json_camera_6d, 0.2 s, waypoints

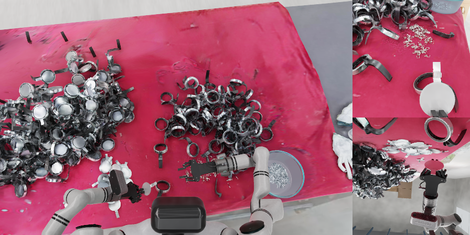R 23 220 1113, -98 18 -6, 19 93 -31, 26. L -154 323 1227, 62 13 77, 37 82 -44, 8. Camera 1340, 1 -42 -91
{"right": {"position": [0.023, 0.220, 1.113], "rotation": [-0.002, 0.311, 0.950, 0.187, 0.934, -0.305], "gripper": 0.026}, "left": {"position": [-0.154, 0.323, 1.227], "rotation": [0.689, -0.560, -0.460, 0.371, 0.818, -0.440], "gripper": 0.008}}

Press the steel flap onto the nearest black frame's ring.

{"right": {"position": [0.015, 0.221, 1.112], "rotation": [-0.019, 0.330, 0.944, 0.186, 0.929, -0.321], "gripper": 0.026}, "left": {"position": [-0.138, 0.309, 1.215], "rotation": [0.589, -0.570, -0.573, 0.345, 0.818, -0.460], "gripper": 0.000}}
